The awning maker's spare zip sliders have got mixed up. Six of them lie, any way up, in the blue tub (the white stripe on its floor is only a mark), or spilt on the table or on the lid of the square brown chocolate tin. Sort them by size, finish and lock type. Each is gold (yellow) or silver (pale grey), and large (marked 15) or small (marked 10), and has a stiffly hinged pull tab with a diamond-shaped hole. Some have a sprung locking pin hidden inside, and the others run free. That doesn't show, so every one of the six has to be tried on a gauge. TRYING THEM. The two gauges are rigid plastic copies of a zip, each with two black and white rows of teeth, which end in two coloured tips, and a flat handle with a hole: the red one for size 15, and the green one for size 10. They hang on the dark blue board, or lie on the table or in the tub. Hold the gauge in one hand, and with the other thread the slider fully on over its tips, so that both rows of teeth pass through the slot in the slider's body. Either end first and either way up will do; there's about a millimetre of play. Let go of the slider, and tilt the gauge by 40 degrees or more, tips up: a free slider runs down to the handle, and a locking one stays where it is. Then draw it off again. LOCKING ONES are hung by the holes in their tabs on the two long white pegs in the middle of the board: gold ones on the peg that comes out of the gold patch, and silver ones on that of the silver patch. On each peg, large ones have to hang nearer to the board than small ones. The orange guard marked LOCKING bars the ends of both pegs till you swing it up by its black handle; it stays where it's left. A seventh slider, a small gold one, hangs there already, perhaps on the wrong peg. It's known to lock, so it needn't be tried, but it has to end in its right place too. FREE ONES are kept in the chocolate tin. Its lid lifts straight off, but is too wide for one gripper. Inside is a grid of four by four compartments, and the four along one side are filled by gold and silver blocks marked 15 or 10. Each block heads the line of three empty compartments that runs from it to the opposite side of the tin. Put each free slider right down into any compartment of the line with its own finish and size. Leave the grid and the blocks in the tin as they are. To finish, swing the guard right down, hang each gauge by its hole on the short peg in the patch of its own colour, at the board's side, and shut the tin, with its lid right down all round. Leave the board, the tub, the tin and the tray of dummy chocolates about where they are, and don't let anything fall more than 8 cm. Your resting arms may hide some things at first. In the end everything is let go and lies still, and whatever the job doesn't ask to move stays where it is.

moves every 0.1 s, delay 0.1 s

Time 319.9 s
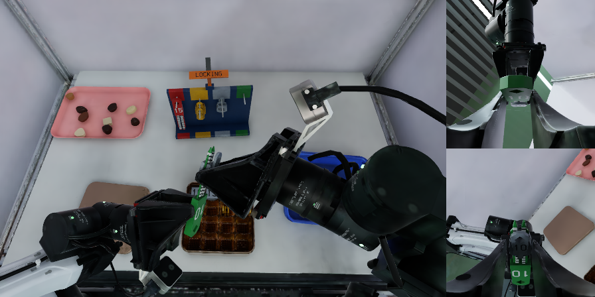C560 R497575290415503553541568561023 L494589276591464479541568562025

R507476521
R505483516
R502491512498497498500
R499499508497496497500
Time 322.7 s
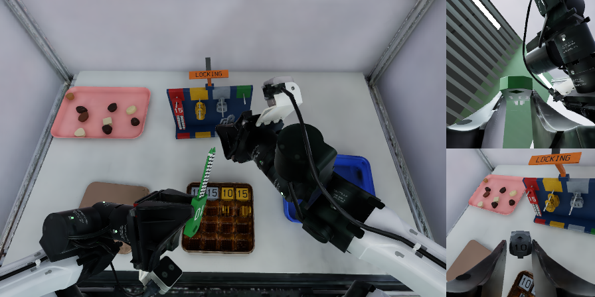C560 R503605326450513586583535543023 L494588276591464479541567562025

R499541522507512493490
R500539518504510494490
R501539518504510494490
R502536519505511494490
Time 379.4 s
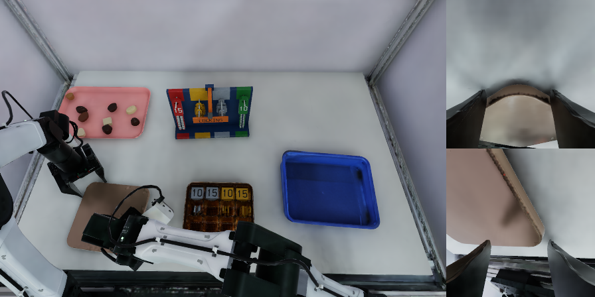C560 R437680280469592525573539444057 L404684322502600499579499562069

R498501507500500500500 L506504492497500499500
R497500508 L507505490496500498500
R495498511501500502500 L509506486494500497500
R492496515502501503500 L511506482492500496500
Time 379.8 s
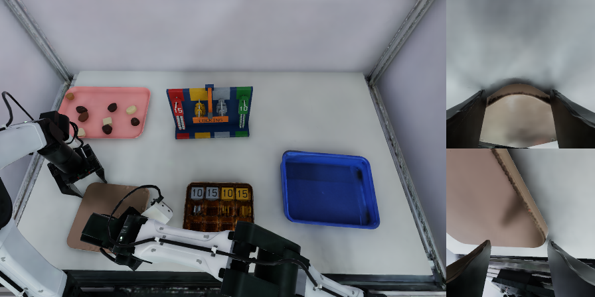C560 R436680280469592525573539444057 L404684322501600500579499561069

R490492518503502505500 L513506479491500496500
R488489522504503506500 L515506475489500495500
R486486525505503507500 L516506472488500494495
R484483528506504509500 L518507468485500493495
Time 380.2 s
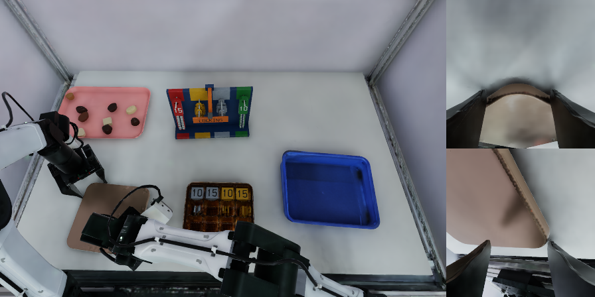C560 R436680280469592525573540445057 L404684322501600500579499561069

R484484528506504508500 L518507468485500493495
R484484528506504508500 L518506469486500493494
R484484528506504508500 L518506469486500493495
R484484528506504508500 L518507469486500493495
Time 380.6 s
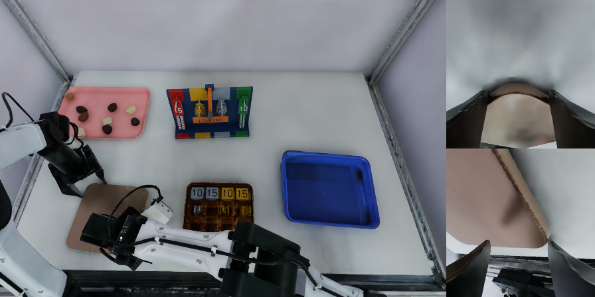C560 R436680280469592525573540445058 L404684322501600500579499561066

R485484528506504508500 L518507469485500493507
R485484528506504508500 L518506469485500493500
R482470526507504510500 L516494473488500494500
R480457524509503512500 L513481476491500495500
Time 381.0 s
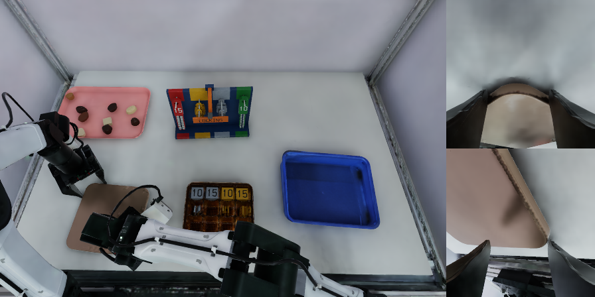C560 R436680280469592525573540445058 L404684322501600501579499561066

R477448525509503514500 L512475478492500495500
R474439526510504515500 L510469479493499496500
R474434526510504515500 L509467479492499496500
R474437526510504515500 L509474479491499495500
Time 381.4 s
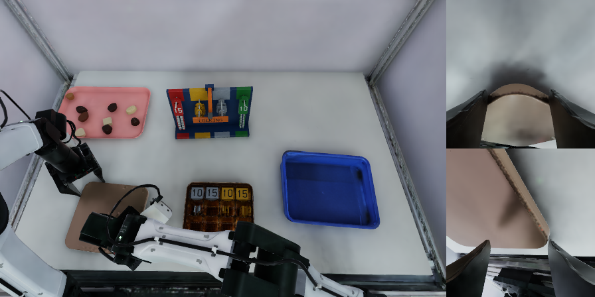C560 R436679280469592525573540444058 L404680322500600503579498561066

R475437525510504515500 L509475478490499495500
R476437524510504515500 L508476476489499495500
R476434524510504515500 L508472476489499495500
R477438525510504515500 L507472477490499495500
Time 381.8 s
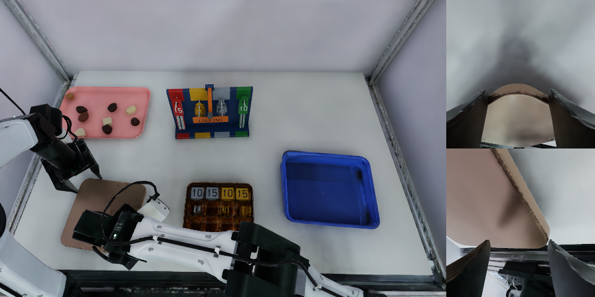C560 R435675280469592525573540445058 L404675322500600504579498561065

R477442525509504514500 L508474476490499495500
R479447525509504514500 L509477475489499495500
R479449525509504513500 L509479475489499495500
R479454525509504513500 L509482475489499495500
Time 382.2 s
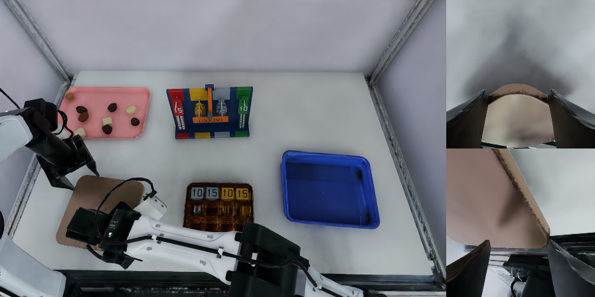C560 R434671280469592525573540445058 L403671323500600505580497560065

R479455525509504513500 L509484475489499495500
R480458525509504513500 L509486476489499495500
R480460526509504513500 L509487476489499495500
R480463525509504513500 L509488476489499495500
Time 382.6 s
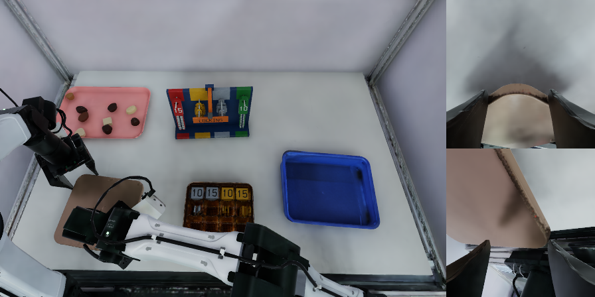C560 R434668280469592525573540445058 L403669323500600505580497560065

R481466525508504512500 L510489474488498495500
R482466525508504512500 L510489474488498495500
R482466525508504512500 L510489474488498495500
R482467525508504512500 L510489474488498495500
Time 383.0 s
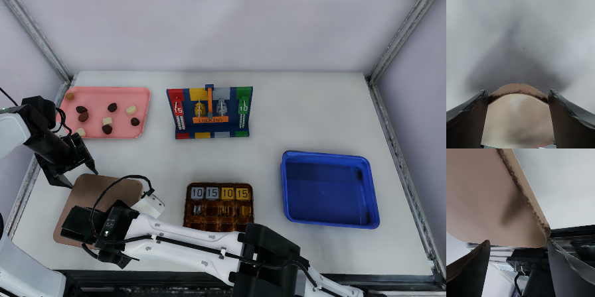C560 R434667280468591525573540445058 L403669323499600506580497560065

R482468524508504512500 L510489474488498495500
R484456526508504513500 L513482474488499495500
R487444527509504514500 L517474475488500495500
R495445529508505512500 L523470475488500494500
R505448531508505511500 L527470474489499494500
R510450530507505511500 L531476472488498494500
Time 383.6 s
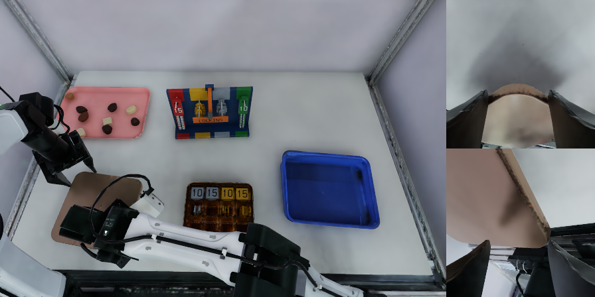C560 R434666280468591526573541445058 L404666324499600506580497559065

R513453529507504511500 L533482469487497494500
R510458529507504511500 L532488468486498494500
R507462529508503512500 L531491468486498494500
R506466528507503512500 L531492468486499495500
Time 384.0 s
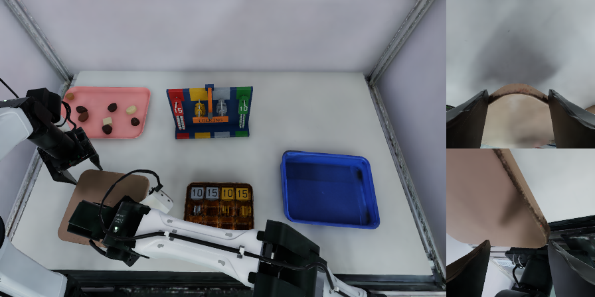C560 R440662281469592526573540445058 L410663324500600506580496560065

R507466527507502512500 L531493467486499495500
R507465526507502513500 L532493467486498495500
R507465525507502513500 L532494466486498495500
R507465525507502514500 L532494467486498495500
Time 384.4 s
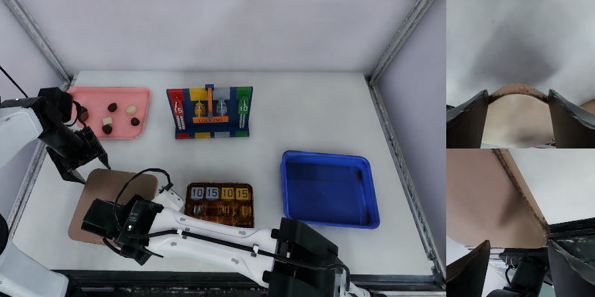C560 R447662281470592526574539445058 L415663324500600506579496561064

R507465525507502514500 L533494467486499495500
R507465525507501514500 L533494468486499495500
R507465524507501514500 L534494468486499495500
R508465523507501514500 L535494468487499496500
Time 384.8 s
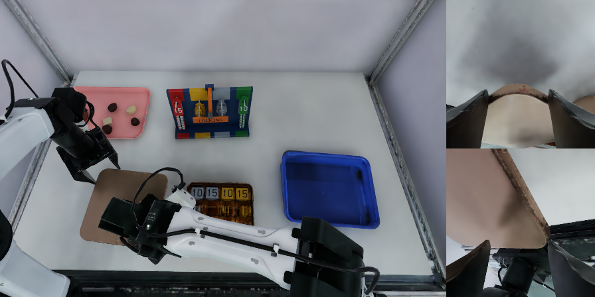C560 R454662282471592527574539446058 L422663324501600506578496562064

R508466523507501514500 L535494470487499496500
R509466523506500515500 L536494472487499496500
R509467523507500515500 L536494474487498496500
R509467523507500515500 L537495475487498496500
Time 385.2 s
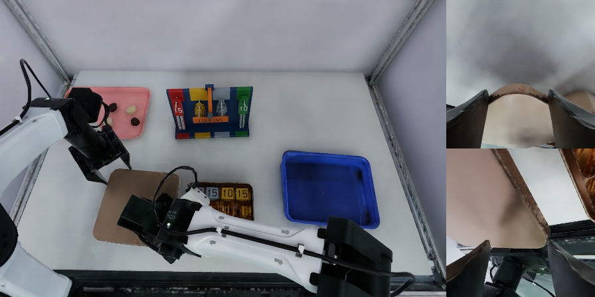C560 R462662282471592526575539446058 L430663324501600506578495562064

R509467523507500515500 L538495475487499496507
R508468523507500515500 L538495476487499496500
R508469523508500515500 L539496476487499496500
R508469522508500515500 L539497476487499497500
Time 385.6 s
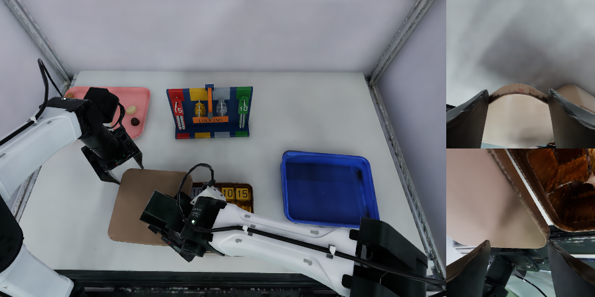C560 R472661283471592525575538447058 L439662324502600507577494563064

R508470521508499515500 L539498475486499497500
R508470521508499515500 L539497476486499497500
R508470522508499515500 L539497476487498497500
R508470521508499515500 L539497475487498497500
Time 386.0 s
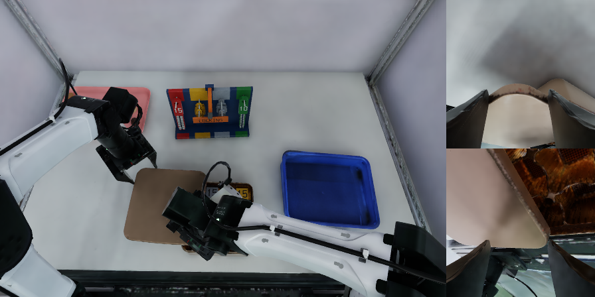C560 R481661283471592525576538447058 L448662325503600507577493564064

R508471520508498515500 L540497475487499497500
R508472520509498515500 L541496476487499497500
R508472520509498515500 L541497476487499497500
R509473520509498515500 L542497475487499497500
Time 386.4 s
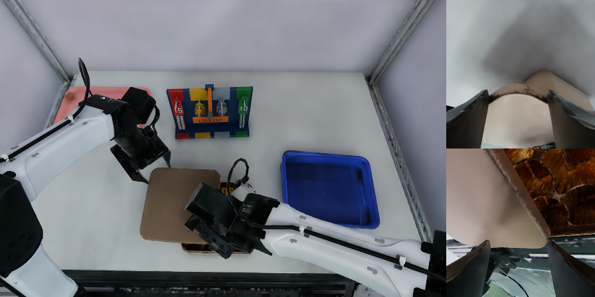C560 R491661284471593524577538448058 L457662325504600507576492565064

R509473520509497515500 L542496475487499498500
R509474520509497515500 L542496475487499498500
R509474519509497514500 L542496474487499498500
R507475518509496514500 L541496473487499497500
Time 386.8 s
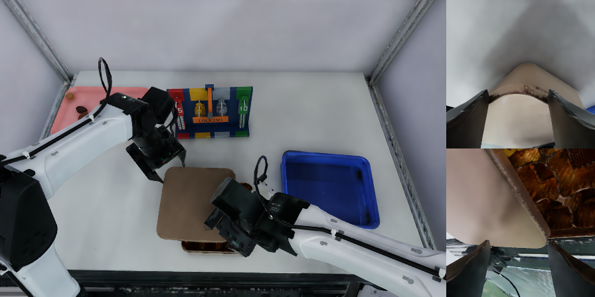C560 R501660285470592524577538449059 L467662325504600508575492565064

R505475518509496514500 L539497473487499497500
R497476517509497514500 L531497473487499498500
R495477517509497513500 L529497473487500498500
R492477517509497513500 L528497473487500498500
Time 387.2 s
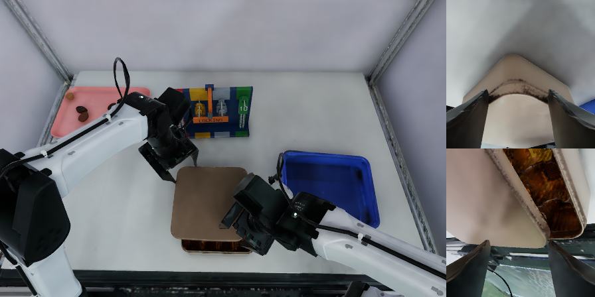C560 R509660286469592524577539450059 L474662325504600507574492567064

R493478517509497513500 L528497474488500497500
R490478517509497513500 L527497474488501497500
R486480516509497513500 L522500473488501497500
R482482517508498513500 L518502473488501497500
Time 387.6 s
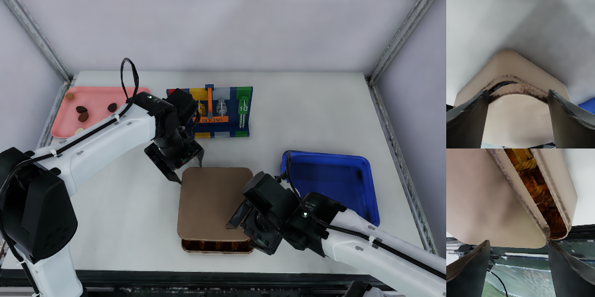C560 R513660286470592524578539450059 L478662325504600506573493568064

R480485517508498513500 L516504472487501498500
R479486517508498513500 L514506471487501498500
R479487517508498513500 L513509471487502498500
R478485518508498513500 L513507471487502498500
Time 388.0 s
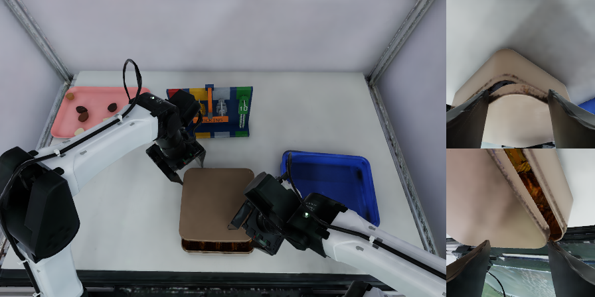C560 R514661285470592523578538451059 L478663325503600506573494568064

R478484518508499513500 L513506472488502498500
R478483519508499513500 L514504474488502497500
R478483519508499513500 L514504474488502497500
R478483519508499513500 L514504474488502497500
R478483519508499513500 L514504474488502497500
R477483519508499513500 L514504474488502497500
R477483519508499513500 L514504474488503497500
R473480518509497514500 L512507474487502498500
R468477517509496514500 L510510474486501498500
R468477517509496514500 L510510474486501498500
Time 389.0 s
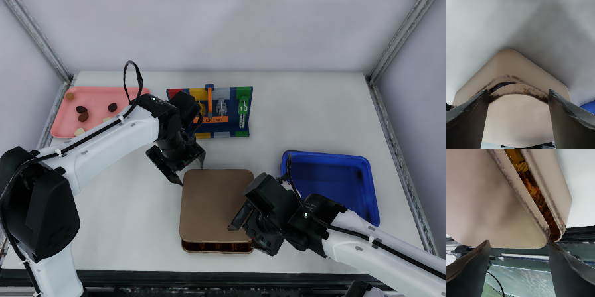C560 R514662285470593523578538451059 L478664324503600505573495569064

R467478516509496514500 L509512473486501499500
R466477515509496514500 L509513473486501499500
R465476515509495515500 L508513473485501499500
R465476515509495515500 L508514473485501499500
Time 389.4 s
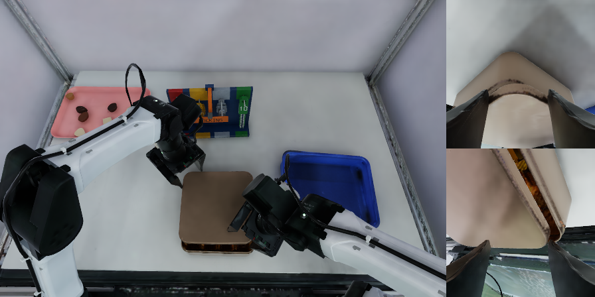C560 R514663284470593522579537452059 L477666323501600502572498569064

R466476517509496515500 L509511475486501499500
R465476516509496515500 L509510474486501499500
R464475516509495515500 L508510474486501499500
R464475516509495515500 L508509474487501498500
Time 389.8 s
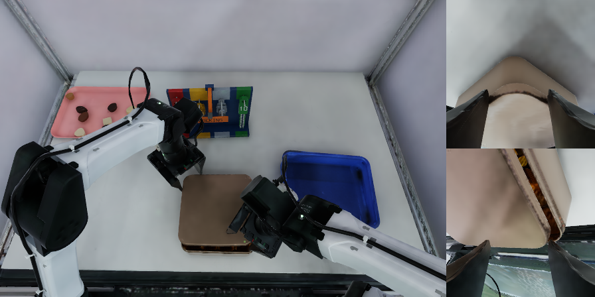C560 R513663284470593521580536453059 L477669322500600499572501569064

R465474517509496515500 L509507475487501498500
R466474518509497515500 L509505475487501498500
R466474518509497515500 L509504476488501498500
R466474518509497515500 L509504476488501498500
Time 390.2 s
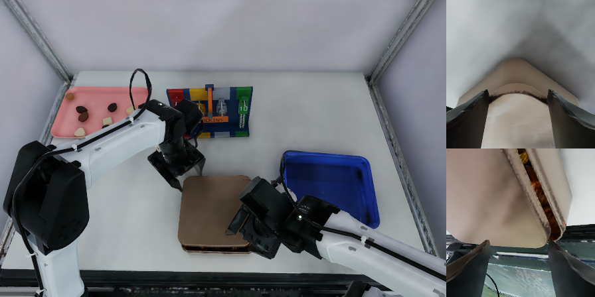C560 R513663283470593520581536453059 L477670322499600499572502569063

R466474518509497515500 L509504475488501498500
R467474518509497515500 L509504476488501498500
R467474519509497515500 L509504476488501498500
R467474519509497515500 L509504476488501498500
R475480514507498512500 L507503481490500498514
R483486509505498508500 L505502487493500499500
R490490505504499506500 L503502491495500499496
R499496499501499502500 L499502496498500501487
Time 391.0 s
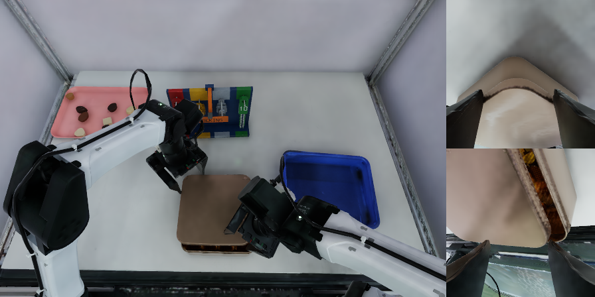C560 R512663284469593521580538454059 L477670322500600498572501569076

R502499497500500500500 L499501498499500501488
R505501495499500499500 L499501499499500501495
R508502492 L498500500499500500504
R511502488 L496500500
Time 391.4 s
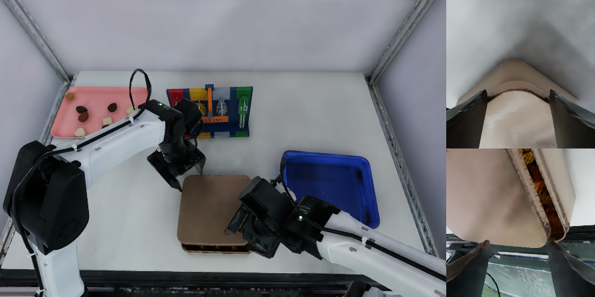C560 R512663283469593522581537454059 L477670323500600499572501569067

R513502485 L495500502
R512501483 L495499503
R509495484497499500500 L495499503
R507491485496498499500 L495499504
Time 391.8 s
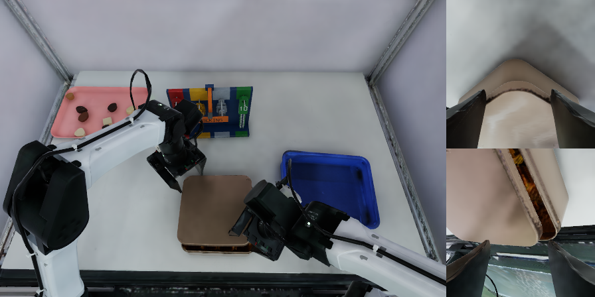C560 R514662283469592525580539454059 L477670322500600498573501568070

R506492486496498498500 L495499504
R505490487495498498500 L495499504
R503486489496498499500 L495499504
R502483491497498500500 L496499504
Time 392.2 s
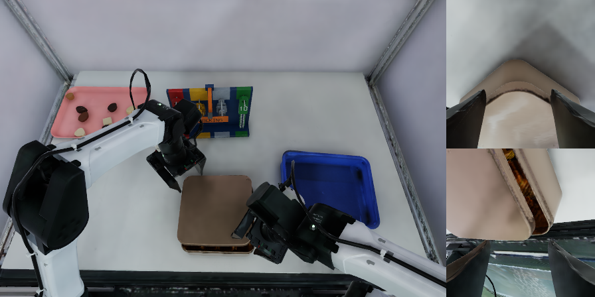C560 R516661281471593524580537454059 L477670322500600498573501568070

R502483491497498501500 L496499503
R502484490497498500500 L498499502
R502485490497498500500 L500499502
R502485490496498500500
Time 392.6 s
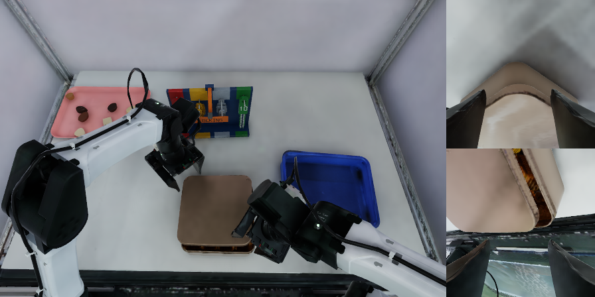C560 R516658281470592524580538454059 L476670323500600498573501569070

R502488490496498500500
R502491490496498500500
R502493490497498500500
R501493490497498500500
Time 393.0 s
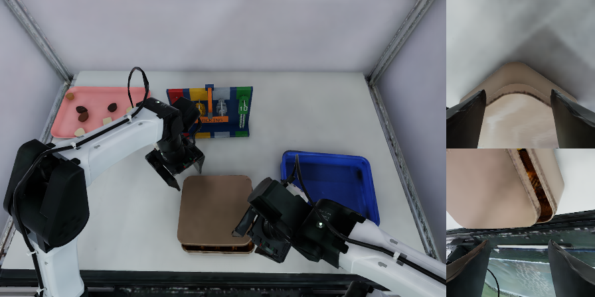C560 R516656281471593524580537454059 L476670323500600498573501569070

R501493491497498501500
R500493491497498501500
R500494492497499501500
R499496493497499501500
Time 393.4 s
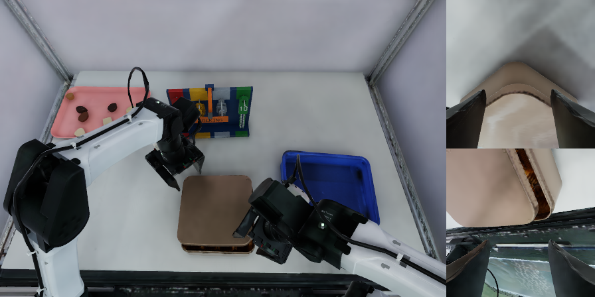C560 R517655280471593524581537454059 L476670323500600498573502569070

R499499495
R499500496
R499500498
hold
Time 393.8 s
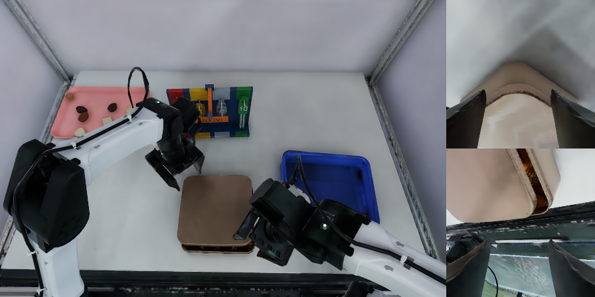C560 R517655279471593521581536453059 L476670323500600498573502569070

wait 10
L502501498
L503502496500499498500
L503502496
L503503495
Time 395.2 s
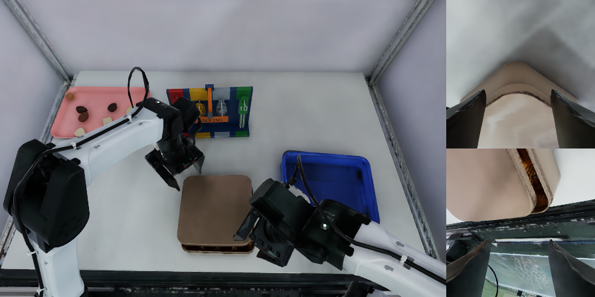C560 R517654279470593521581536453059 L476670323500600498573501569070

L502503494499499498500
L502503494
L502504492
L503503490499500499500
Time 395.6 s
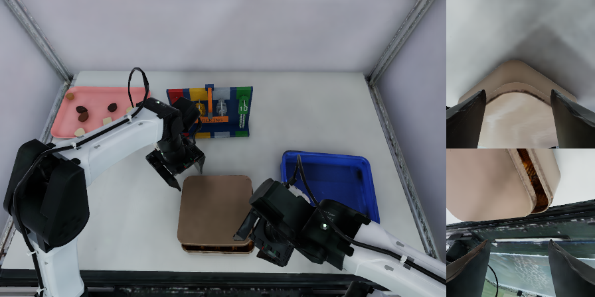C560 R517654279470593521581536453059 L477670323502600498573501569070

L503503489
L504502489500501500500
L503501490
L504500489
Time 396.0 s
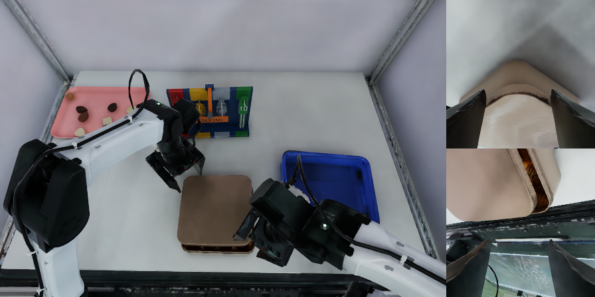C560 R517654279470593521581536453059 L476671322502600496573501568070

L504500489500501500500
L504499489
L503498489
L503498489500501499500
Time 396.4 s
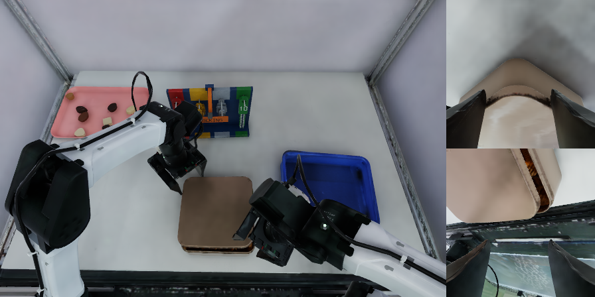C560 R517654279470593521581536453059 L477672321501600496574502567070

L502498487
L502497487500501500500
L502496485
L502494485501502500500
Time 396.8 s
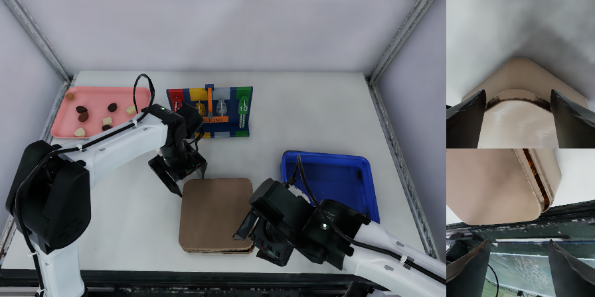C560 R517654279470593521581536453059 L478673319501600495575503567070

L501494487
L500493491
L500493492
L500494492
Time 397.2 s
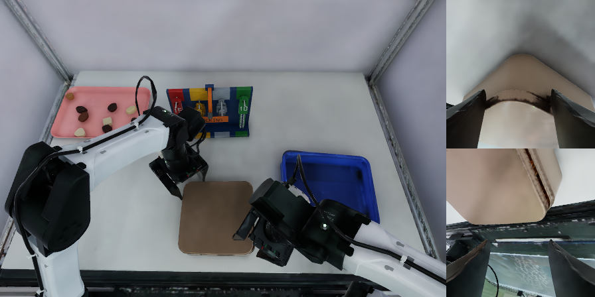C560 R517654279470593521581536453059 L478673318500600494575504566070

L502494495
L504494497502500498500
L507494498
L510494499502501498500
L512494498502502498500
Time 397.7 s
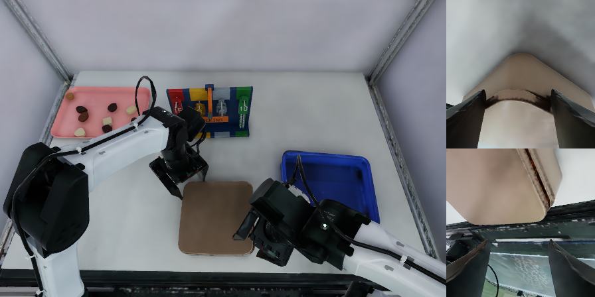C560 R517654279470593521581536453059 L478672318501600495576503565070

L514494499502502498500
L512494500502502498500
L510494501
L507496501
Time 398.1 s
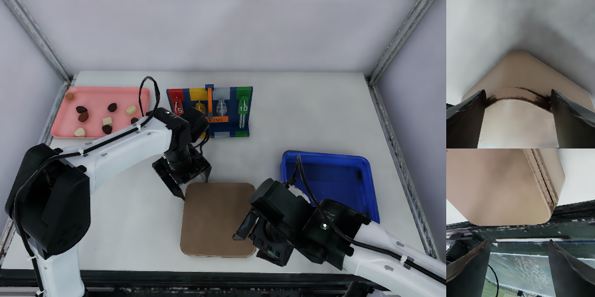C560 R517654279470593521581536453059 L480672317501600496577502564070

L506496501
L503496504501499499500
L499497506501497499500
L496498508501496499500
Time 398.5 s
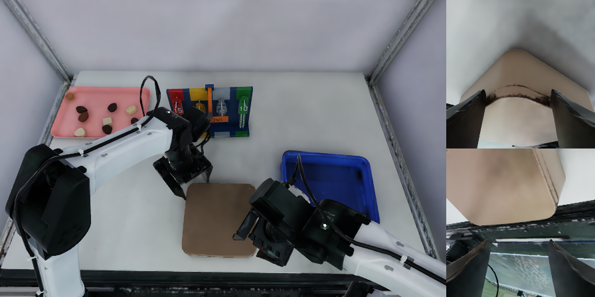C560 R517654279470593521581536453059 L481671317502600497577501563070

L493500508500496500500
L493500508500496500500
L492499509500495500500
L492500509500495500500
